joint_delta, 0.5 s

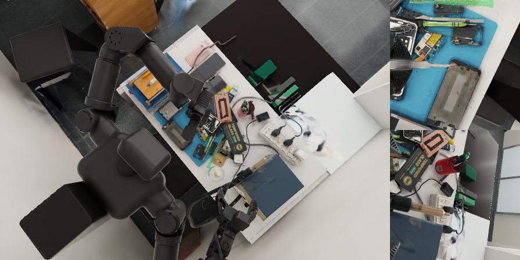R joints 74 -42 -131 -148 -132 66 -1, 263 -323 273, 76 25 -60, 30 -95 -2, 103. L joints 66 150 83 -122 27 24 -81, 304 -5 136, -13 -5 -99, -42 91 1, 11. Camera 190 -130 1224, 8 10 -99, 77 -64 0

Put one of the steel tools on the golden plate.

L472282475478479226401489
